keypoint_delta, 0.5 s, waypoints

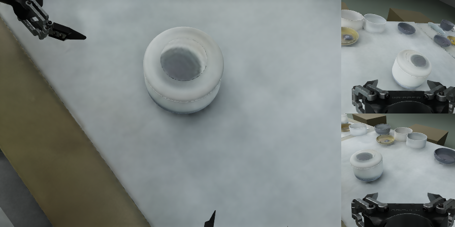R 116 780 97, 19 59 79, 98 -2 -22, 104. L -141 794 434, 83 56 -6, 12 -28 -95, 104. Camera 958, 0 95 31, 100 0 0

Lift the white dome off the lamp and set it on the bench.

R499541640417499450418503553 L560530502482474461518501453
